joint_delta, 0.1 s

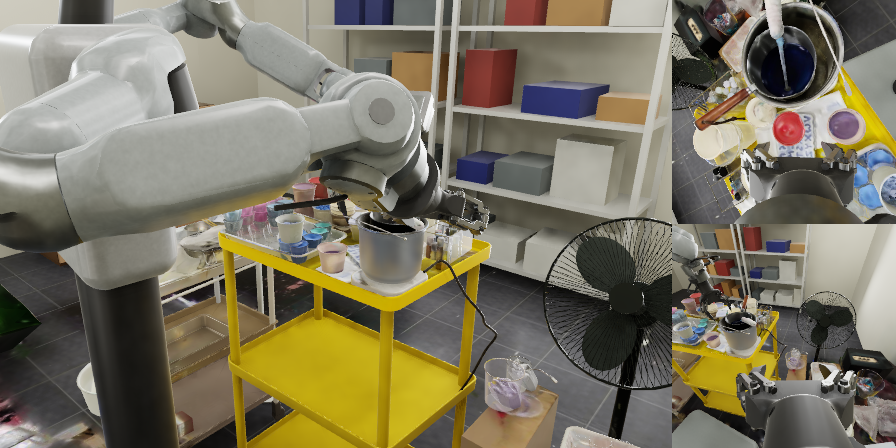R joints 42 -55 -64 124 54 -32 -52, 297 -447 274, 76 31 -57, 40 -92 3, 89. L joints 133 78 -81 -79 -44 26 45, 557 -5 115, 16 -15 -98, -92 35 -20, 89. Camera -266 -900 536, 60 73 -34, 77 -63 0

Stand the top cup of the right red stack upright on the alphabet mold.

L500502500499500502503501
